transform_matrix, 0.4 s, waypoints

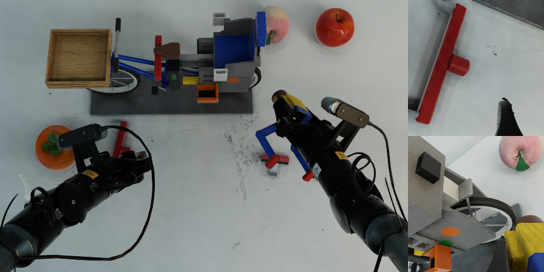R 441 -155 125, 84 32 -44, -4 -77 -63, 54. L 355 123 87, 55 -34 -76, 12 -87 48, 34. Camera 96 -8 934, 34 1 -94, 2 -100 0
right matrix: 0.543 -0.042 0.839 0.441 -0.550 -0.772 0.317 -0.155 0.634 -0.634 -0.443 0.125; gripper: 0.054
left matrix: 0.828 0.118 0.548 0.355 0.351 -0.871 -0.343 0.123 0.437 0.477 -0.763 0.087; gripper: 0.034

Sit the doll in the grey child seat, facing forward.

right matrix: 0.577 -0.032 0.816 0.398 -0.703 -0.528 0.477 -0.107 0.415 -0.849 -0.327 0.156; gripper: 0.041
left matrix: 0.854 0.281 0.437 0.359 0.497 -0.689 -0.528 0.107 0.153 0.668 -0.728 0.119; gripper: 0.042
